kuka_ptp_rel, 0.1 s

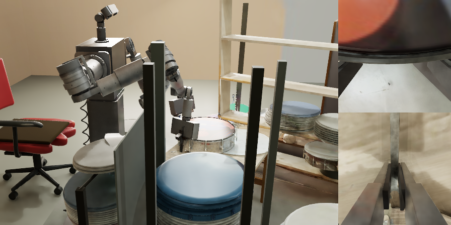R joints -158 -114 145 -76 -50 -69 31, 410 -76 35, -10 -21 -97, -77 64 -6, 6. L joints -108 -83 144 -124 -16 116 -16, 408 218 62, 19 -14 -97, -72 -70 -4, 69. Camera 525 -1774 861, -10 93 -34, 99 11 0

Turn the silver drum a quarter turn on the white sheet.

R: PTP_REL {A1 -0.48, A2 0.00, A3 2.61, A4 -1.50, A5 -1.97, A6 0.80, A7 11.24}
R: GRIP(2.3)
L: PTP_REL {A1 -1.83, A2 1.56, A3 -2.66, A4 2.55, A5 -4.14, A6 -1.86, A7 7.18}
L: GRIP(79.6)
